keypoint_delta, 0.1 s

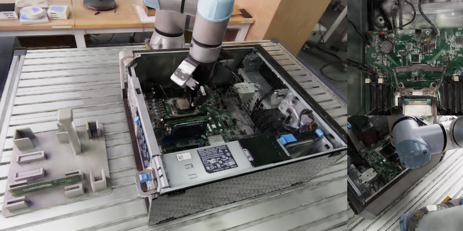R 111 468 492, -3 100 -1, 28 0 -96, 44. Camera 512, 9 73 67, 99 -13 0

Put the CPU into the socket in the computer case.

R500500500511501462489501538
